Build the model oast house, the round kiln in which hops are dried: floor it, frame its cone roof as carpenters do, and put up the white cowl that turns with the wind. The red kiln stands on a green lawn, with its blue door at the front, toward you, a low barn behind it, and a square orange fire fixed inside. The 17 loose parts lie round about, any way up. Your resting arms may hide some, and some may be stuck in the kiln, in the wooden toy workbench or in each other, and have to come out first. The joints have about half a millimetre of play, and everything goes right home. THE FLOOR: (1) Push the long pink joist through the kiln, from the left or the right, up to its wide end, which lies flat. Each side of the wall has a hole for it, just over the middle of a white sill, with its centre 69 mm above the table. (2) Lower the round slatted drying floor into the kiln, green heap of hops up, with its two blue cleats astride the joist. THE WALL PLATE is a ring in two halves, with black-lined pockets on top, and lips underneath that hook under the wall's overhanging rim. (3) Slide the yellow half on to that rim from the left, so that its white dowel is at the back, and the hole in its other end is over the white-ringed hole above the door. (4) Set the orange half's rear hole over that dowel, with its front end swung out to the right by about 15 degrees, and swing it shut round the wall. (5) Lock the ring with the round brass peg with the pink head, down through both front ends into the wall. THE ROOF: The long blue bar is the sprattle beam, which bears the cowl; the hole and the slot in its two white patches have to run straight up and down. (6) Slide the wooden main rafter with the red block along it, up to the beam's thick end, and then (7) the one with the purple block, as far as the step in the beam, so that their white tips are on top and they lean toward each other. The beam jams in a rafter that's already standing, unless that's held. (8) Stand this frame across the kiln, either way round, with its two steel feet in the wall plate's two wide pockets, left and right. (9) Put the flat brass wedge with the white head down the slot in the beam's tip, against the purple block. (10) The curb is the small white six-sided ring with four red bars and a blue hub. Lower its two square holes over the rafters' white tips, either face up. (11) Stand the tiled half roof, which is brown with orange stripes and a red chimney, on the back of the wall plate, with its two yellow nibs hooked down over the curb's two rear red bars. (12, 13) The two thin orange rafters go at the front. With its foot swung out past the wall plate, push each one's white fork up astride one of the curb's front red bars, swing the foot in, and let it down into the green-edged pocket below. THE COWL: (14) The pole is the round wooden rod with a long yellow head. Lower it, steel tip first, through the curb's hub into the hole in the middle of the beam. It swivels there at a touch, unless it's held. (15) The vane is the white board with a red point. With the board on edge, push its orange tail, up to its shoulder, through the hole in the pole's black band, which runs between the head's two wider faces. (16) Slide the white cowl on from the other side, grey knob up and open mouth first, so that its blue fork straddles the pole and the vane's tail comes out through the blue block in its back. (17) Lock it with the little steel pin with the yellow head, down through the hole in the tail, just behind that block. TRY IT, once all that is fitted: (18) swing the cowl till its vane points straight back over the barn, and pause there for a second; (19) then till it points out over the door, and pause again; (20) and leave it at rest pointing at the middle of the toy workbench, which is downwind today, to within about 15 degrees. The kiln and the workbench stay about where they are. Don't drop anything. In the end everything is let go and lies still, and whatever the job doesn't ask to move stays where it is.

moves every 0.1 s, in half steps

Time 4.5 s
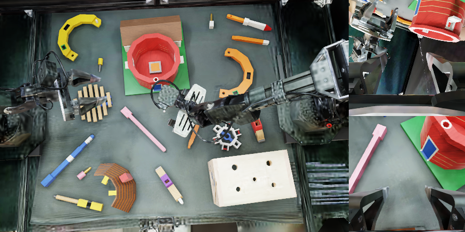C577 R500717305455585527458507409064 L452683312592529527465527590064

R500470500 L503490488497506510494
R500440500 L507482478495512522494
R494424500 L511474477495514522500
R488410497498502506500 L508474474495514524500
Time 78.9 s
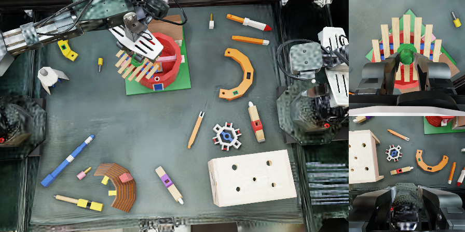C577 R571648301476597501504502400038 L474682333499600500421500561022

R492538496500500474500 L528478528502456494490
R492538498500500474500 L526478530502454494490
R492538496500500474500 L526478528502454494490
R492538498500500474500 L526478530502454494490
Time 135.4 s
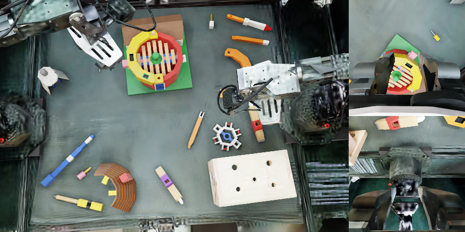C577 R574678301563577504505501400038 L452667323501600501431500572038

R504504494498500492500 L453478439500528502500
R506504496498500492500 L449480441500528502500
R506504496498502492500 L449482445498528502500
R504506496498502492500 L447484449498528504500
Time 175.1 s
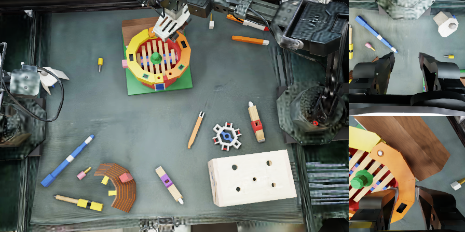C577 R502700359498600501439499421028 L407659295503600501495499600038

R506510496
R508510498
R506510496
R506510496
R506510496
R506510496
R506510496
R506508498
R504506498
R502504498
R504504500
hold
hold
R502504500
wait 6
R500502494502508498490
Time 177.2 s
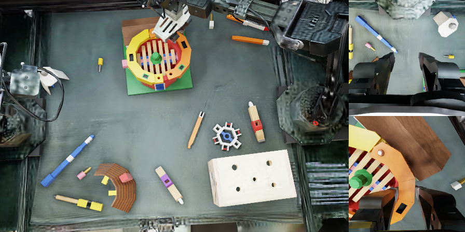C577 R502701359499600501439500421028 L407659295503600501495499600038

R499500488502518496490
R497500484502524496490
R497500480500528498490
R495500482500528500490
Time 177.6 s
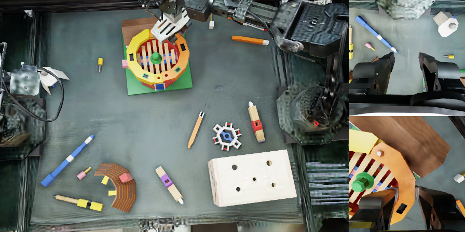C577 R502701357501600502429502429028 L407659295503600501495499600038

R493502480498528500490
R495500484498520500490
R493500488500512500490
R491500487500508500490
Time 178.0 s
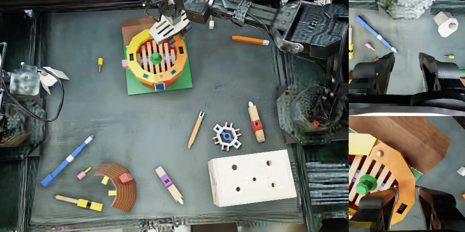C577 R502701355501600502423502437028 L407659295503600501495499600038

R487500487500506502490
R485500485
R487502487
R487502487
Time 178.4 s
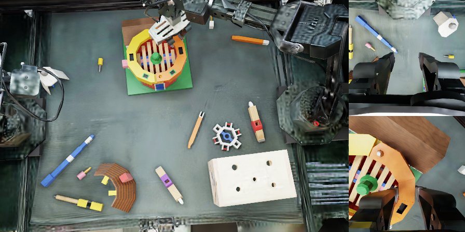C577 R502701355502600502422502438028 L407659295503600501495499600038

R487502487
R487502487
R487502487
R487502487
R487502487
R487502487
R487502487
R487500487
R487502487
R487502487
R487500487
R487502487
R487502487
R487500487
R487502487
R490502491498500500490
R492502494500498498490
R496502498500496498490
R500502500500494498490
R502502504500492498490
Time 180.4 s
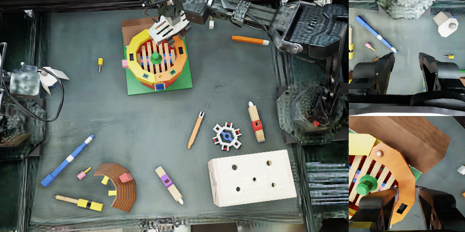C577 R502701355502600502422503437028 L407659295503600501495499600038

R504502506500490496490
R502502506500494498490
hold
hold
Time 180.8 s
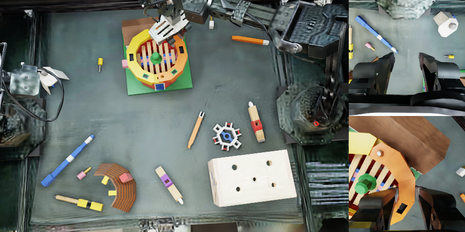C577 R502701356503600502424503435028 L407659295503600501495499600038

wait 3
R498502496500508498490
R497502490500518498490
R495500488500518498490
R490500491500514500490
R486500491500508500490
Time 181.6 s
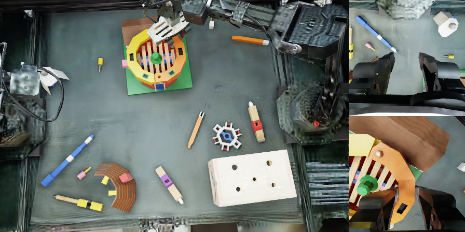C577 R502701354504600501420504440028 L407659295503600501495499600038

R485500489
R486502491
R488502491
R486500491
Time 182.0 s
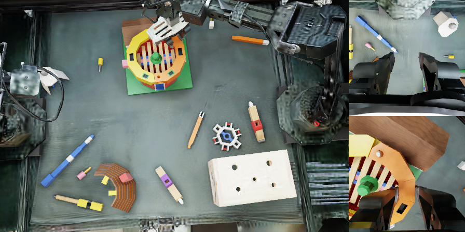C577 R502701354505600501419505441028 L407659295503600501495499600038

R486500491
R486500491
R488502491
R486500491
R488502491
R488502491
R488502491
R486500491
R488502491
R486500491
R492500496
R498500498500500500490
R502502500
R500502500500500500514
R498500500500500500512
R500498500500500500511
R496492502
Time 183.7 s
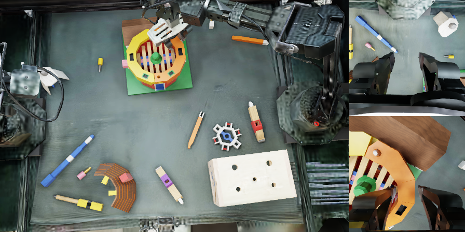C577 R502702354507600501419506441039 L407659295503600501495499600038

R496490502
R496488502
R496488502
R496488502
R494488502
R494488502
R494488502
R494488502
R494488502
R494488502
R496488502
R496490502
R496490502
R496490502
R496490502
R496490502
R496492502
R498492500
R498494500
R498494500
R498494500
R498494500
R498494500
R498494500
R498494500
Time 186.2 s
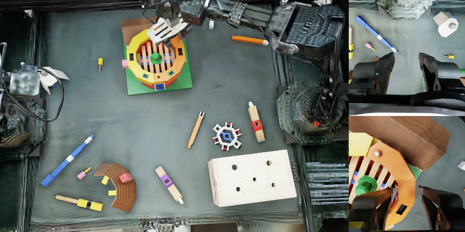C577 R502702354506600501420505441039 L407659295503600501495499600038

R500496500
hold
hold
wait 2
R500484500 L510508495500516500500
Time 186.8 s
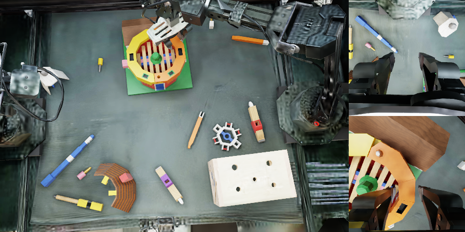C577 R502701354505600501419505441039 L408659295504600501496499600038

R498466500 L521516489500532500500
R498442496 L529522486502542502500
R499428490500498500500 L529526484502544502500
R510428471500490502500 L525524483504540502500
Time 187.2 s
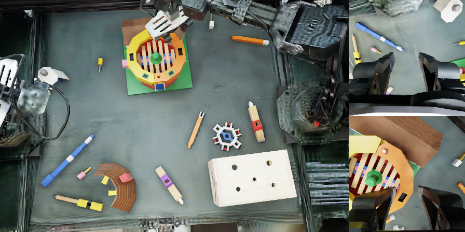C577 R502691353505600501420505441039 L412662292504600501520498598038

R519436453500482502500 L519522485502534502500
R525444443500478502500 L517518487502530502500
R534456440498478498500 L515518489502530502500
R540460438498478498500 L515518487502530502500
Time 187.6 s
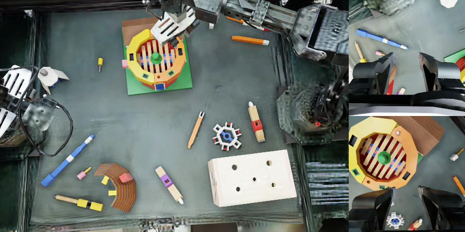C577 R506680344503600502427503432039 L416664290504600502539497592038

R542462440498478498500 L513518487502530502500
R546464441498478498500 L513518485502530502500
R547468443498478496500 L513518485502530502500
R549472443498476496500 L513518485504530502500
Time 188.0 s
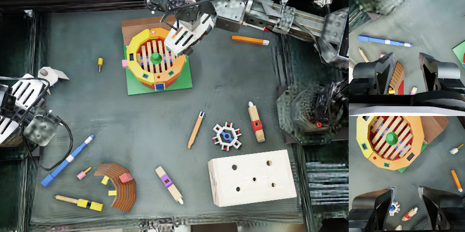C577 R513671334501600502436503423039 L418667288504600502555496583038

R553474445498476496500 L511518485504530502500
R557476445498476496500 L511516485502530502500
R557478447496476496500 L511516485502530500500
R559482447498476496500 L511518485502530500500
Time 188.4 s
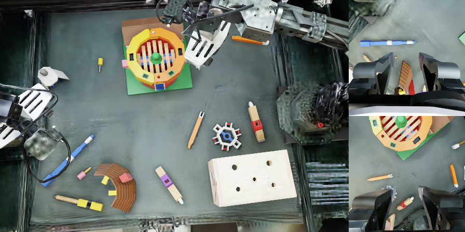C577 R522664325500600502448502415039 L421669285504600503570495571038

R561486450498476494500 L509518483502530502500
R561488451498476494500 L509516483502530502500
R565492454498476494500 L509518483502530502500
R569496454498474494500 L507518482502530500500
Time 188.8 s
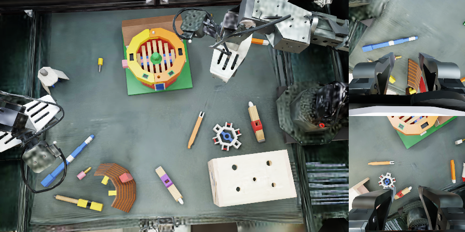C577 R531660317499600502458502409039 L423671282504600503581495559038

R569496456498474494500 L507518482502530500500
R570502460498474494500 L507518480502530502500
R572506462496474492500 L507518480502530502500
R572508464498474492500 L507518480502530502500
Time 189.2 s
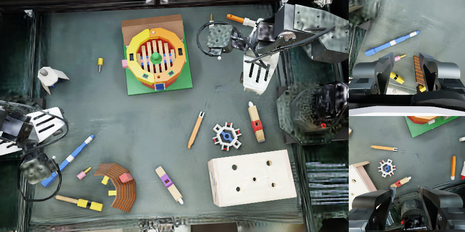C577 R544656310497600502473501404039 L424674279504600503590495543038

R574512466498472492500 L505518480502530500500
R574516468498472492500 L505518480502530500500
R574518470498472492500 L505518478502530500500
R576522474498472492500 L505520480502530500500
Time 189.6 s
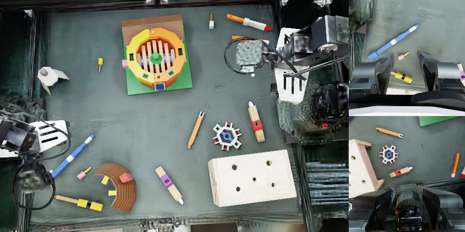C577 R559655304496600501490501400039 L426677275505600504597494523038

R578526477498470492500 L505520478502530500500
R575528480499472490500 L503520478502530502500
R547526487499482490500 L504526474502534502500
R518520495501490488500 L504530472502540500500
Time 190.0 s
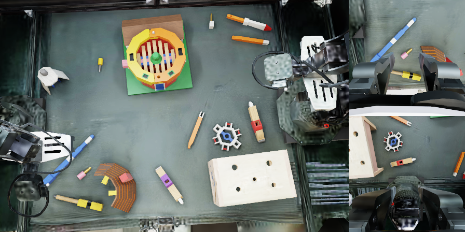C577 R570656301494600500504500400039 L428680271505600504600495502038

R500518498501496488500 L504532468502544500500
R496518498501498488500 L504532466502544500500
R494518498499498488500 L502536466504544502500
R494518500499498488500 L500538466504544502500
